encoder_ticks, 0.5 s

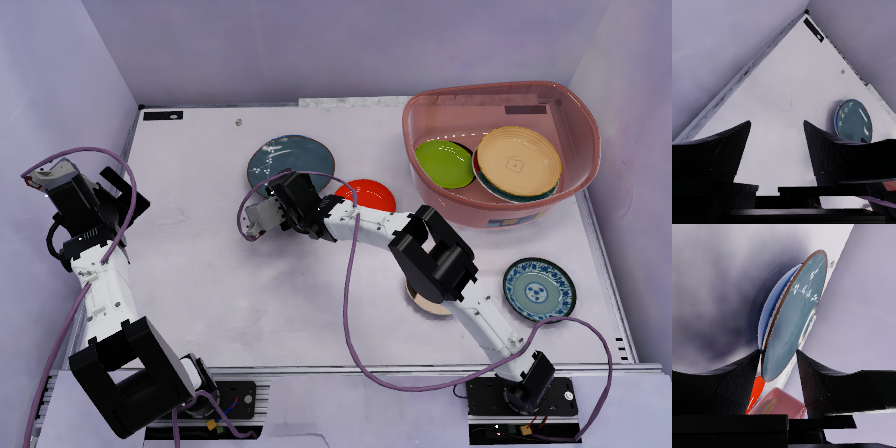R joints 51 141 108 -7 19 -74, 467 126 49, 71 35 -61, 55 28 79, 55. L joints 32 71 52 -15 7 -19, 328 467 183, 76 34 -55, 57 -75 32, 82. Camera -171 20 961, 51 2 -86, 0 -100 -3
2632,3652,3274,1971,2260,1201,55,2408,2852,2639,1875,2123,1830,82

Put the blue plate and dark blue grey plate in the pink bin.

2613,3738,3364,1923,2237,1191,11,2408,2852,2639,1875,2123,1830,83
